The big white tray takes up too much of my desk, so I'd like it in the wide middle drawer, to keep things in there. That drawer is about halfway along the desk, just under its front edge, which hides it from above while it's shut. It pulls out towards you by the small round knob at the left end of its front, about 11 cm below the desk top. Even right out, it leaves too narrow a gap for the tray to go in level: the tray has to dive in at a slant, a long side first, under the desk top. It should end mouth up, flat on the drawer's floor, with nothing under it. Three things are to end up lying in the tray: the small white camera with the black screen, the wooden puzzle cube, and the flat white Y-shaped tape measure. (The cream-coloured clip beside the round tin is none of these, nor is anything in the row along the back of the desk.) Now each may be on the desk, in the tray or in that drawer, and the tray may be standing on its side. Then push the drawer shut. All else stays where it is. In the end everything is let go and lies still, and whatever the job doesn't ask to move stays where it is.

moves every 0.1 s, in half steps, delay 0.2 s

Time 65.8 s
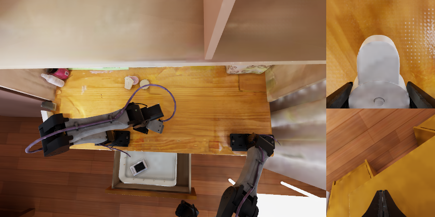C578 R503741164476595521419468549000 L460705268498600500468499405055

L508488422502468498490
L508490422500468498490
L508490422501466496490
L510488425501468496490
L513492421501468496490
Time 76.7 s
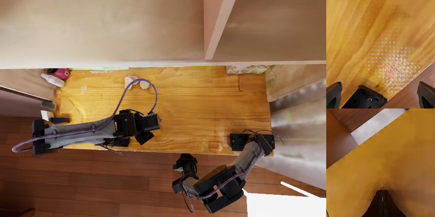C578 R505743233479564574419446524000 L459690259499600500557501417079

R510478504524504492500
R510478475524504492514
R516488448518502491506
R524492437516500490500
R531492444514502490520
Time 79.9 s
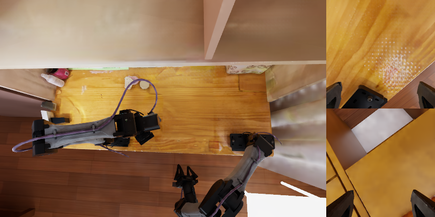C578 R505738211482558579419445521060 L459690259499600500557501418079

R513502506505500495500
R513502508505500495500
R511502506505500495500
R511502508505500495500
R511502508505500495500
R511502508505500495500
R511502508505500495500
R511502508505500495500
R511504508505500495500
R509504506505500495500
R507504505
R504500503
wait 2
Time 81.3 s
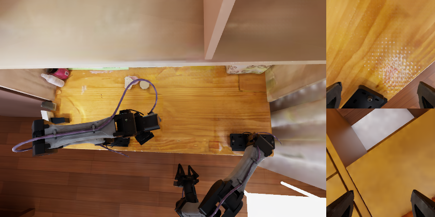C578 R506739212483557581418447520060 L459690259499600500557501418079

hold
hold
hold
hold
hold
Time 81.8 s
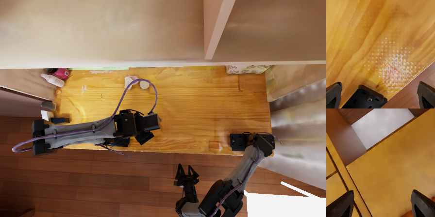C578 R507739212483556581417447520060 L459690259499600500557501418079

done
